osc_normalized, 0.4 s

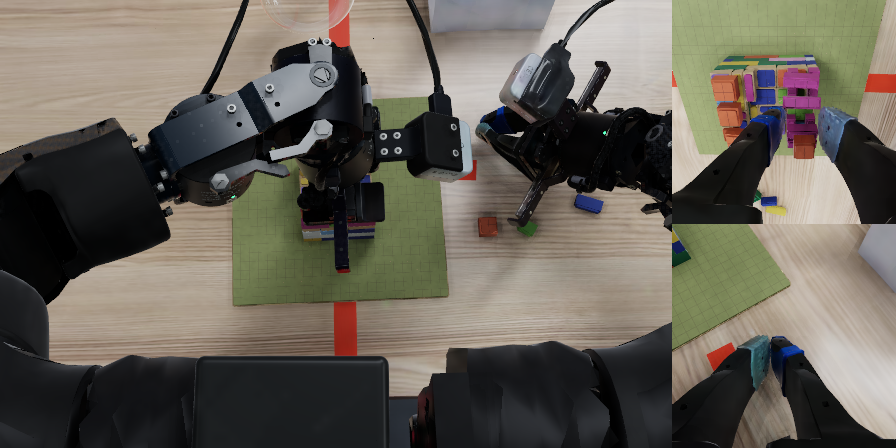R 322 -135 26, 41 67 -62, 85 -53 0, 0. L 241 -12 85, 0 -12 -99, -100 -1 0, 22. Camera -15 -2 849, 29 1 -96, -3 -100 -1

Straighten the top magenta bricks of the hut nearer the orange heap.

[0.000, 0.000, 0.000, 0.000, 0.000, 0.000, 1.00, -0.006, 0.044, 0.051, -0.491, -0.008, 0.028, 0.75]
